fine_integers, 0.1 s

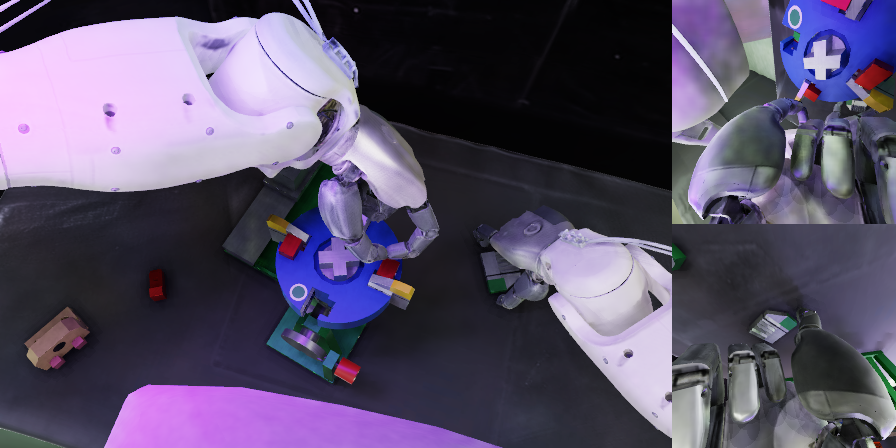R 500 -169 15, 2 -5 -100, -93 -36 0, 77, tips -56 -49 202, -55 -139 203, -21 -75 99, -2 -79 92, 15 -87 82. L 389 -3 253, -48 -12 -87, 65 -71 -26, 0, tips -37 93 188, -38 99 190, -20 75 102, 0 77 96, 19 83 84. Camera 187 3 796, 38 9 -92, 24 -97 0
50024,-16922,1492,25651,-17562,716,7742,-5604,-4895,20210,-5473,-13867,20286,-2098,-7528,9893,-217,-7884,9249,1477,-8697,8162,38885,-315,25333,-27255,-11620,7682,0,-3691,9332,18823,-3829,9851,18955,-1968,7469,10204,42,7654,9563,1874,8310,8443

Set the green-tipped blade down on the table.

50051,-16983,1230,25633,-17577,744,7976,-5591,-4941,20215,-5439,-13803,20291,-2098,-7528,9893,-215,-7882,9250,1471,-8706,8155,38891,-310,25334,-27260,-11614,7676,0,-3692,9328,18826,-3825,9839,18947,-1975,7479,10193,32,7669,9546,1873,8310,8443
